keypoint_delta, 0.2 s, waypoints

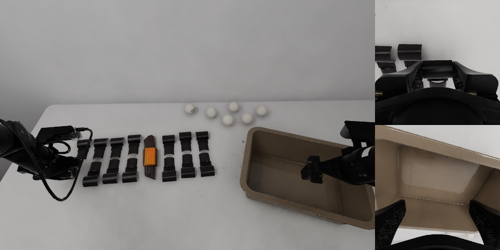R 315 446 233, -4 95 32, -100 -6 4, 98. L -348 523 284, 0 98 20, -100 2 -8, 42. Camera 586, -1 75 66, 100 2 0

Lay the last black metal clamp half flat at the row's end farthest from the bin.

R499501502506499505497501502 L497504500506499500486500498
